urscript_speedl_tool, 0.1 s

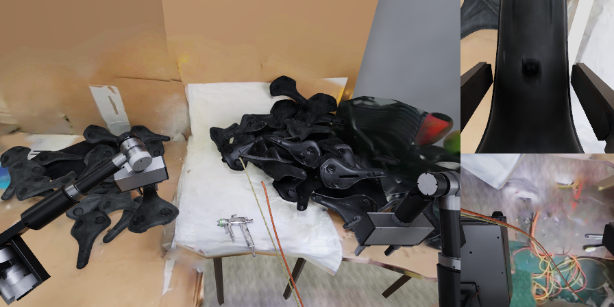R 418 631 319, -1 100 1, 100 1 0, 82. L -295 602 532, -13 95 28, 92 0 40, 48. Base. Camera 864, 0 63 78, 100 0 0

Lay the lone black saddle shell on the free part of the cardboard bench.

speedl(in_tool([0.000, 0.000, 0.000, 0.00, 0.00, 0.00]), a=5) # right
rq_move(0) # right
speedl(in_tool([0.000, 0.000, 0.000, 0.00, 0.00, 0.00]), a=5) # left
rq_move(242) # left
set_base([0.000, 0.000, 0.09])
